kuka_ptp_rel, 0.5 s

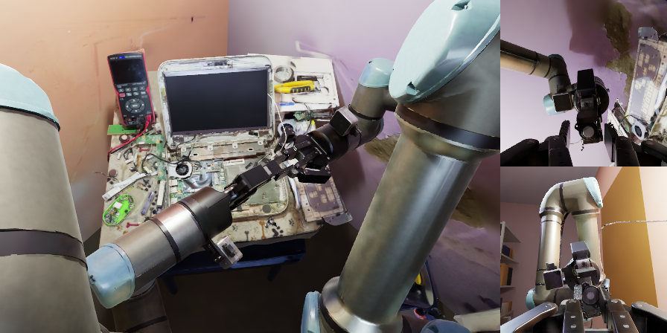R joints 69 -53 107 -31 -53 -14, 340 -126 200, -46 83 32, 88 48 0, 21. L joints 14 -63 150 -255 -72 -83, 328 -105 209, 52 -82 -22, 4 28 -96, 39. Camera 71 6 767, 44 -13 -89, -14 -99 8

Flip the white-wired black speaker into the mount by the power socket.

R: GRIP(0.3)
L: PTP_REL {A1 0.23, A2 0.40, A3 -0.66, A4 0.25, A5 -0.23, A6 0.05}
L: GRIP(39.2)
